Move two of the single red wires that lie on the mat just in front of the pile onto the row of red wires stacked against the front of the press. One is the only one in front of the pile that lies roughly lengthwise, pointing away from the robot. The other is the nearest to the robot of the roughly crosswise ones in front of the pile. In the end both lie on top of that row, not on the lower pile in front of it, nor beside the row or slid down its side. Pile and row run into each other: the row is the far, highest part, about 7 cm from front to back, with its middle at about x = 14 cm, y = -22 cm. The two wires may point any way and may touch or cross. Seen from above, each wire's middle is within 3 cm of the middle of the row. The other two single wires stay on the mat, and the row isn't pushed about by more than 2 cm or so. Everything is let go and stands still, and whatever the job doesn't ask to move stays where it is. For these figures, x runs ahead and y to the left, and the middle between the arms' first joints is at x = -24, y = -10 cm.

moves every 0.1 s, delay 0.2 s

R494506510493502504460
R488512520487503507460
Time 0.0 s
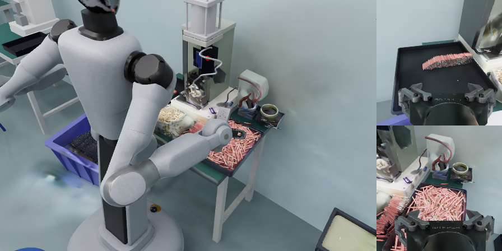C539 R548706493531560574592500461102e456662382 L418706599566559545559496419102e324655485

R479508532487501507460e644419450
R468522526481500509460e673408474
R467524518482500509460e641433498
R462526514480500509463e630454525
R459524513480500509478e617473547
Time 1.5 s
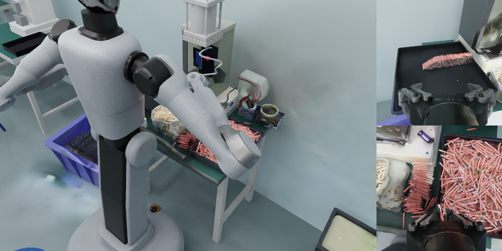C539 R515722508511597522585503448012e538658407 L418706599566559545559496419102e324655485

R490503497494500501500
R492502498495500501500
R490502497494501503500e517483525
R493501499495501502500e515485523
R495501500496501501500
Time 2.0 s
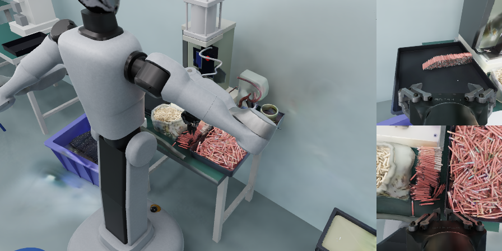C539 R506723506504599509584502445012e552649422 L418706599566559545559496419102e324655485

R495501499497500501500
R496501499497500501500
R495501498497501501500
R495501499497501501500
R496501499e507488512
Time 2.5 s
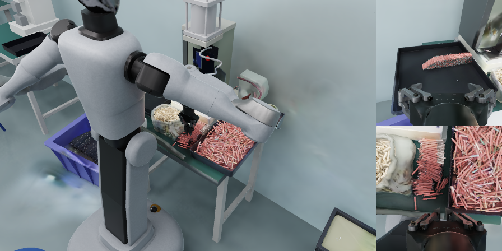C539 R503724505501600503583501444012e556645430 L418706599566559545559496419102e324655485

Re505489507
hold
hold
hold
hold
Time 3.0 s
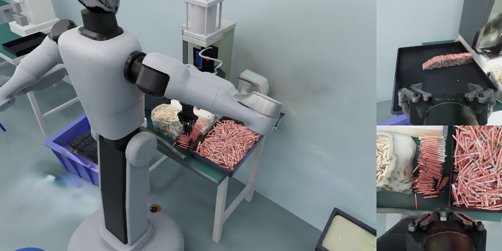C539 R502724505501600501583500444012e558643435 L418706599566559545559496419102e324655485

R489508506499499501500
R478516512499498501500
R475518513
R476520511500497500500e500508537
R478522510e501502537
R483520509499497499500
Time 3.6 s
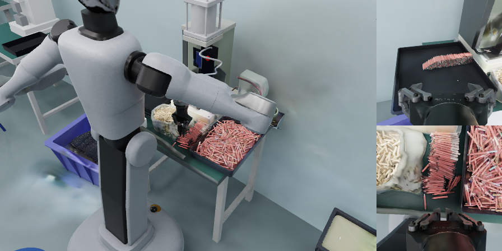C539 R494729509499600500584501445012e557648444 L418706599566559545559496419102e324655485

R486517508
R492510504
R495510501e504488517
R496511502500499500500e505484520
R499510503
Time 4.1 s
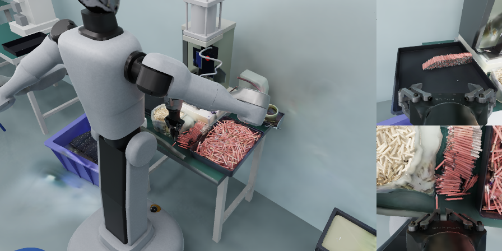C539 R486737513499600500585500448012e556651456 L418706599566559545559496419102e324655485

R498509502500498499500
R497507502e502491514
R496507500e503487516
R500505501
R499506501
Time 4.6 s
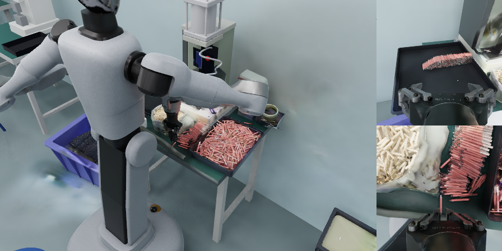C539 R484742514500600500586500449012e558646464 L418706599566559545559496419102e324655485

R498506502e501492511
R498504500e502488513
R502501500
hold
hold
